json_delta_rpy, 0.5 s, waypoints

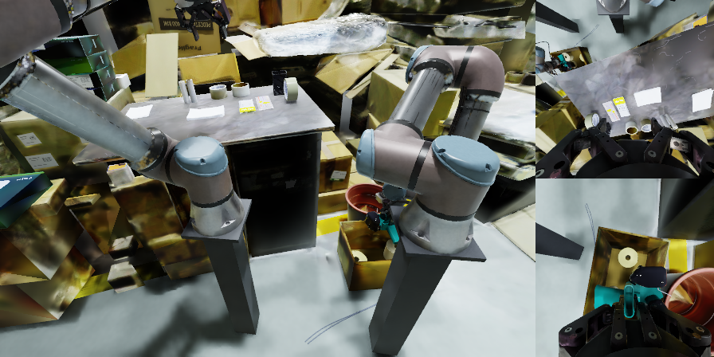R 362 -329 333, 0 0 -100, 93 36 0, 20. L 370 341 1080, 46 0 -89, 2 100 0, 88. Camera -475 19 1159, 79 17 -58, 16 -98 -8

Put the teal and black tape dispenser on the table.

{"right": {"position": {"x": 11.2, "y": 52.0, "z": 194.1}, "rotation": {"roll": 0.0, "pitch": 0.2, "yaw": 1.0}, "grip": 0.00}}
